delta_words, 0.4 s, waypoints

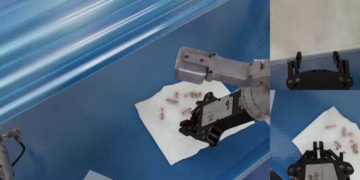R 90 535 311, -60 79 15, 21 -2 98, 5. L -248 444 311, -44 26 86, 89 0 46, 70. Camera 563, 0 81 59, 100 0 0

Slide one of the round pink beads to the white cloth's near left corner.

R right 3 down 11 near 33 tipnear 1 close 3
